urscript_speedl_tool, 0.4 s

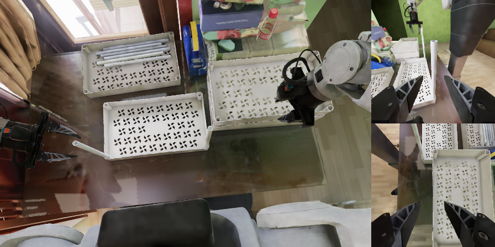R 235 663 220, -26 97 -2, -9 0 100, 47. L -331 676 124, 90 41 -14, -15 0 -99, 47. Camera 892, -4 96 26, 100 4 0

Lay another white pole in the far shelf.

speedl(in_tool([0.000, 0.000, 0.000, 0.00, 0.00, 0.00]), a=5) # right
rq_move(100) # right
speedl(in_tool([0.001, -0.001, 0.045, 0.00, 0.00, 0.01]), a=5) # left
rq_move(158) # left
